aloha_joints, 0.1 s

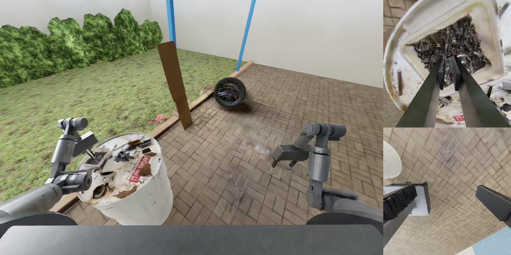R joints 120 -59 -71 -103 9 141 -8, 467 -541 154, -1 -3 -100, 0 -100 3, 96. L joints 46 62 -100 -64 -6 112 -50, 597 704 72, 0 0 -100, 84 -54 0, 10. Torso joints 204. Base. Camera 58 1 850, 73 0 -69, 0 -100 0
[0.812, 1.084, -1.737, -1.123, -0.104, 1.953, -0.877, 0.11, 2.099, -1.034, -1.237, -1.803, 0.160, 2.460, -0.142, 1.00, 0.204, 0.000, 0.000, 0.000]

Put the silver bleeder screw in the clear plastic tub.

[0.812, 1.084, -1.737, -1.123, -0.104, 1.953, -0.877, 0.00, 2.099, -1.034, -1.237, -1.803, 0.160, 2.460, -0.142, 1.00, 0.204, 0.000, 0.000, -0.001]
